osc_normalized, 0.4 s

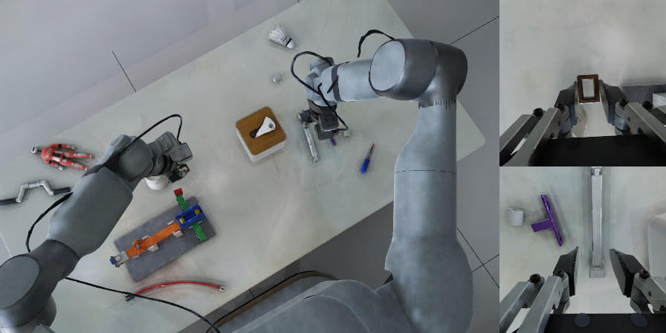R 451 -372 72, 5 -1 -100, 26 97 0, 37. L 505 15 99, 2 -27 -96, -100 -6 0, 23. Camera 143 0 1365, 21 -12 -97, -48 -88 0

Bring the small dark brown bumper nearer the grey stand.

[0.000, 0.000, 0.000, 0.000, 0.000, 0.000, 0.29, -0.012, -0.223, -0.151, 0.009, -0.001, -0.072, 1.00]
